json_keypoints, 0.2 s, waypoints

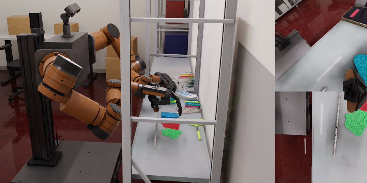R 487 -158 143, -1 0 -100, -77 64 1, 112, tips -94 -58 161, -150 -178 145, -125 -198 142, -37 -90 43, -19 -109 35. L 479 380 28, -35 4 -94, 3 100 3, 118, tips -94 57 161, -154 183 141, -130 204 138, -37 90 43, -18 109 34. Camera 508 -1777 851, -9 93 -34, 100 10 0
{"right": {"points": [487.6, -158.0, 263.4, 537.7, -200.2, 143.0, 436.1, -115.4, 143.7], "thumb": [-94.3, -58.4, 160.7], "index": [-150.1, -177.7, 145.1], "middle": [-125.4, -198.4, 142.2], "ring": [-36.8, -89.9, 42.9], "little": [-19.1, -109.2, 34.5]}, "left": {"points": [521.2, 375.3, 140.1, 481.4, 448.5, 29.5, 477.3, 310.7, 25.9], "thumb": [-93.6, 57.3, 161.2], "index": [-154.2, 182.5, 141.0], "middle": [-129.6, 203.8, 138.3], "ring": [-36.7, 90.2, 42.7], "little": [-18.5, 109.2, 34.3]}}

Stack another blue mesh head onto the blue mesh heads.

{"right": {"points": [487.8, -157.8, 263.2, 537.6, -200.0, 142.9, 436.4, -115.5, 143.6], "thumb": [-93.7, -58.4, 160.6], "index": [-150.3, -177.9, 145.0], "middle": [-126.1, -199.1, 141.7], "ring": [-37.6, -90.5, 41.9], "little": [-19.5, -109.5, 34.0]}, "left": {"points": [519.7, 374.3, 139.8, 481.6, 437.2, 29.2, 476.3, 323.3, 25.0], "thumb": [-89.9, 60.7, 158.7], "index": [-143.1, 170.4, 144.3], "middle": [-108.8, 181.2, 149.1], "ring": [-36.6, 90.3, 43.1], "little": [-18.3, 109.1, 34.9]}}
